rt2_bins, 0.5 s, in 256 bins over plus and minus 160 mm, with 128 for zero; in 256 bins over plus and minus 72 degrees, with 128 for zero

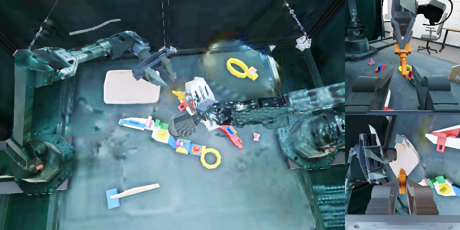R 129 -35 193, 58 51 -63, -55 -33 -77, 10. L 196 12 179, -82 -57 -7, -57 82 7, 31. Camera -168 27 795, 37 -3 -93, -9 -100 -1

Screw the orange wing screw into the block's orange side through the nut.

0 128 128 128 128 128 128 255 129 128 128 128 128 128 109
